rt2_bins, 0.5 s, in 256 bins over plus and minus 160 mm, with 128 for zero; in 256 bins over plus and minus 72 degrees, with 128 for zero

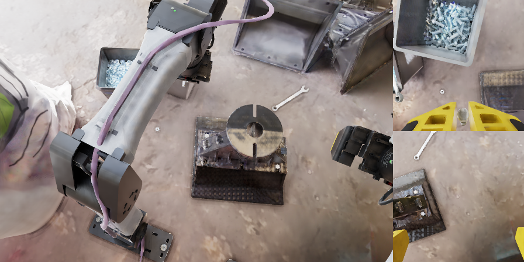R 275 -215 299, 46 -2 -89, -1 -100 1, 94. L 356 171 213, 28 15 -95, 24 -97 -8, 10. Camera 17 30 785, 35 11 -93, 37 -93 3

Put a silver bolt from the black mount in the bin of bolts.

0 128 128 128 128 128 128 0 194 164 96 123 136 123 255
